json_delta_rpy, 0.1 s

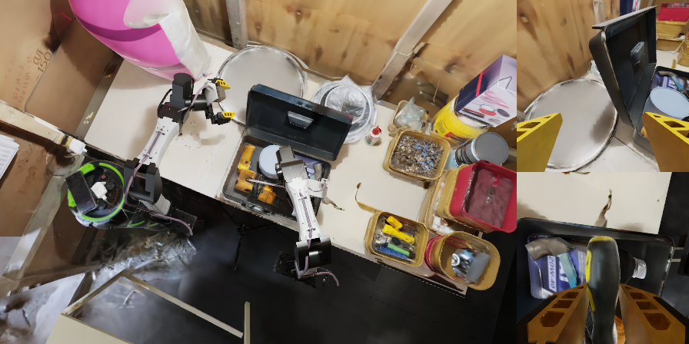R 267 -162 152, 2 -34 -94, -98 -18 4, 31. L 455 191 238, 53 -78 -34, -83 -56 0, 93. Camera 57 -75 1419, 17 7 -98, 37 -93 0

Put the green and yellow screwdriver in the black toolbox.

{"right": {"position": {"x": 1.2, "y": 0.4, "z": -7.6}, "rotation": {"roll": 0.1, "pitch": -0.2, "yaw": 0.0}, "grip": 0.00}, "left": {"grip": 1.00}}
